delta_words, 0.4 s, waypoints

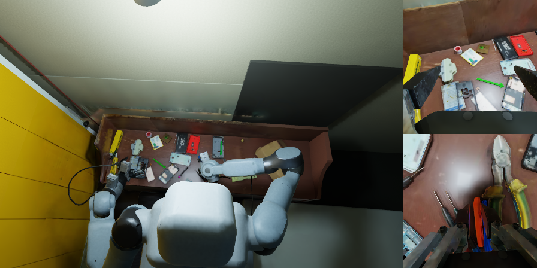R 24 1317 274, -7 98 20, 95 0 31, 18. L -331 1113 283, 24 59 77, 95 2 -31, 101. Camera 1331, 0 93 36, 100 0 0

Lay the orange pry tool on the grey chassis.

R left 2 down 4 close 1
